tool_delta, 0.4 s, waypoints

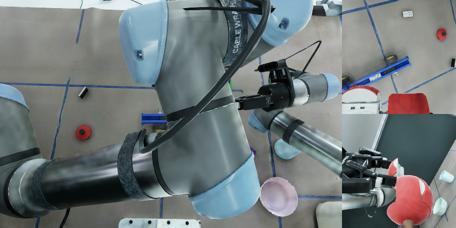R 148 533 218, -97 -9 -24, -18 90 40, 16. L 37 465 249, -24 95 21, -90 -29 31, 52. Camera 807, 1 94 35, 100 -1 0

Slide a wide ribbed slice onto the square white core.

R500500500500500500484 L501493500500500500459
